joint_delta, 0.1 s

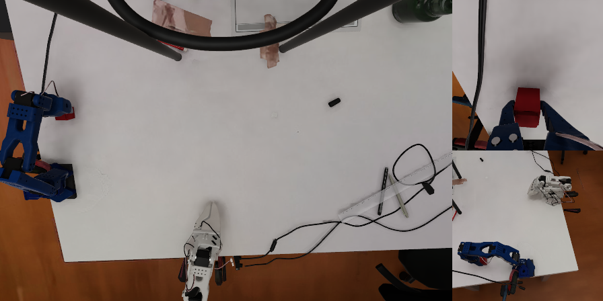R joints -78 35 -21 93 105, 33 200 27, -6 -30 -95, 100 0 -7, 31. Camera 448 298 751, 0 -27 -96, 100 0 0

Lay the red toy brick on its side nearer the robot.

R506470516501491469
